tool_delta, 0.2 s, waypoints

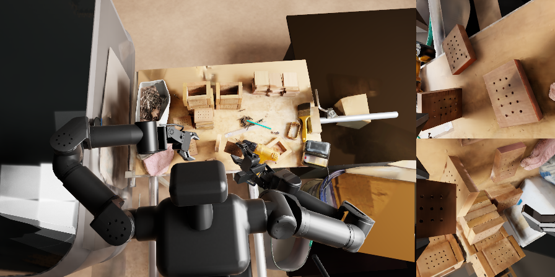R 120 1153 308, -58 35 73, 25 -78 57, 65. L -66 1127 303, 56 82 -11, 19 0 98, 88. Camera 1258, -1 95 30, 100 1 0

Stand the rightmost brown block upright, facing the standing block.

R499506502504517458459 L499500500500500501501
